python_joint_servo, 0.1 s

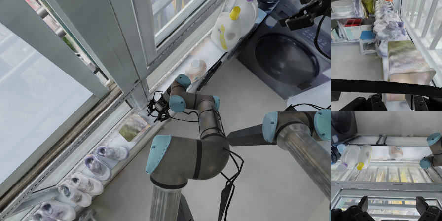R joints 45 -127 110 -95 -71 -42, 375 -413 797, 49 -3 -87, 0 100 -3, 88. L joints 36 -25 77 -105 -63 31, 537 45 157, 5 70 -71, 100 -6 1, 44. Camera 365 119 1364, 12 -13 -98, -72 -69 0
right.servo_j([0.778, -2.218, 1.913, -1.667, -1.232, -0.730])
right.gripper.move(0.088)
left.servo_j([0.633, -0.433, 1.342, -1.828, -1.107, 0.532])
left.gripper.move(0.044)

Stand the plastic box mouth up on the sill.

left.servo_j([0.660, -0.396, 1.404, -1.935, -1.094, 0.558])
